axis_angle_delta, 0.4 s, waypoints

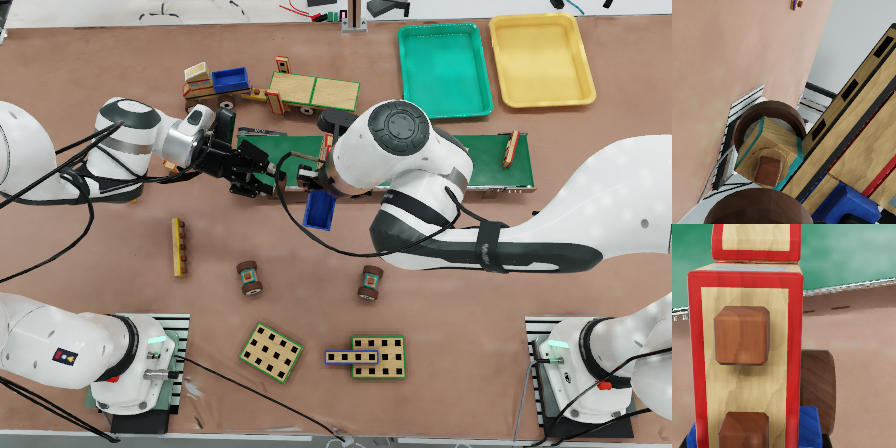R 286 61 299, 19 32 -93, -11 -93 -34, 53. L 313 159 270, -32 -91 -26, 29 -35 89, 52. Camera -22 4 1024, 31 4 -95, 1 -100 -4

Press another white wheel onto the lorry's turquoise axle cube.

right position: 0.0 0.0 0.0; rotation: 0.05 -0.22 0.97 0.1; gripper: 1.2
left position: 0.2 -3.0 -1.4; rotation: 0.09 0.91 0.40 11.4; gripper: 1.2
